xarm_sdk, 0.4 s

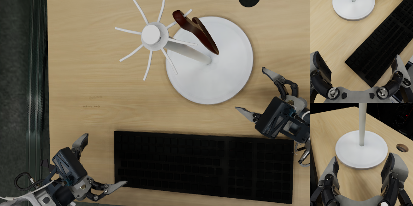R 461 -157 92, 55 82 -17, 83 -55 5, 89. L 317 138 145, 55 -61 -57, -74 -67 0, 126. Camera 442 -215 877, -1 32 -95, -1 -95 -32
right.set_servo_cartesian([461.2, -157.3, 91.8, 164.6, -79.9, 71.7])
right.set_gripper_position(598)
left.set_servo_cartesian([316.5, 138.0, 145.2, 179.8, -55.1, -48.0])
left.set_gripper_position(850)

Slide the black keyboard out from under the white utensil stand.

right.set_servo_cartesian([443.5, -184.5, 110.1, 164.0, -79.8, 72.1])
right.set_gripper_position(670)
left.set_servo_cartesian([316.4, 138.0, 145.1, 179.9, -55.1, -48.1])
